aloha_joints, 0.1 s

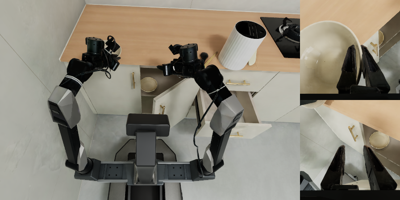R joints 30 109 -123 46 11 10, 370 -68 298, 60 62 -49, 58 -77 -27, 33. L joints -19 112 -120 38 -7 26, 444 147 279, 76 -41 -50, -61 -73 -32, 11. Camera -165 0 836, 54 -2 -84, 0 -100 3
[-0.335, 1.963, -2.092, 0.671, -0.131, 0.453, 0.10, 0.530, 1.894, -2.149, 0.796, 0.198, 0.170, 0.31]

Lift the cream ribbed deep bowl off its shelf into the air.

[-0.456, 1.875, -1.964, 0.598, -0.121, 0.441, 0.00, 0.530, 1.894, -2.149, 0.796, 0.198, 0.170, 0.32]
